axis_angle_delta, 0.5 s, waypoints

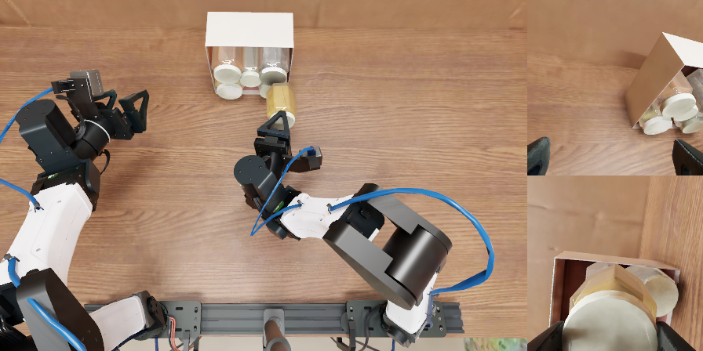R 397 -17 129, 96 -24 -14, -17 -13 -98, 55. L 418 290 202, 89 -31 -34, -20 -92 33, 77. Camera 63 35 791, 31 -2 -95, 0 -100 2

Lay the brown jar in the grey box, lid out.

right position: 1.1 4.9 2.3; rotation: 0.21 -0.96 -0.20 7.6; gripper: 1.4
left position: 0.0 0.0 0.0; rotation: -0.47 0.88 -0.09 0.5; gripper: 7.6
